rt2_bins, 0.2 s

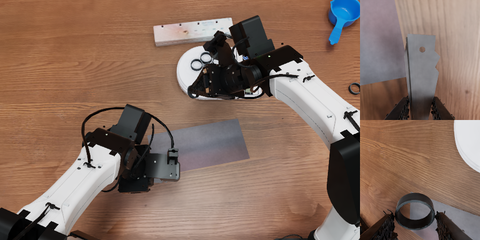R 363 10 132, 9 68 -73, 19 -73 -66, 31. L 180 131 52, -5 -23 -97, -100 2 5, 17. Camera 21 46 901, 33 1 -94, -2 -100 -1

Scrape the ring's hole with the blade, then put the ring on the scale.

0 162 129 126 94 107 139 255 114 137 125 147 123 126 255
